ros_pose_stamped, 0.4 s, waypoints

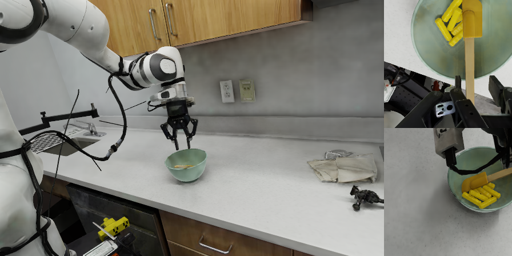R 478 102 153, -16 -20 -97, 76 -65 1, 40. Camera 118 -556 467, 50 80 -32, 80 -57 -17
pose: {position: {x: 0.4780, y: 0.1023, z: 0.1534}, orientation: {x: 0.902, y: 0.412, z: -0.116, w: 0.057}}
gripper: {position: 0.0396}

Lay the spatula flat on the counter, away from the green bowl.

pose: {position: {x: 0.4744, y: 0.0930, z: 0.0777}, orientation: {x: 0.900, y: 0.416, z: -0.117, w: 0.057}}
gripper: {position: 0.0403}
